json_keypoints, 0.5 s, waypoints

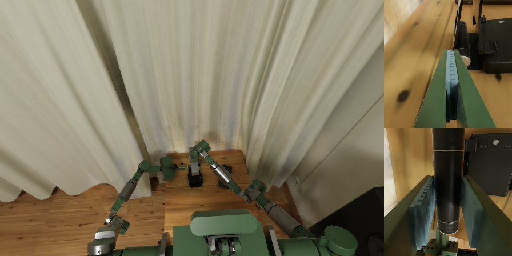R 562 62 130, 30 2 -95, -95 -10 -30, 22. L 590 136 49, 20 -88 -43, -98 -15 -15, 0. Camera -87 66 1293, 64 -1 -77, -4 -100 -3
{"right": {"points": [526.0, 58.8, 244.9, 581.9, 63.8, 136.8, 542.1, 59.8, 124.1]}, "left": {"points": [565.7, 241.0, 101.0, 580.1, 134.0, 47.6, 599.7, 137.1, 50.6]}}

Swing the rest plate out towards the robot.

{"right": {"points": [525.7, 58.7, 244.3, 571.2, 62.5, 132.9, 552.2, 60.6, 126.9]}, "left": {"points": [565.5, 209.6, 101.6, 580.0, 102.6, 48.4, 599.5, 105.7, 51.3]}}
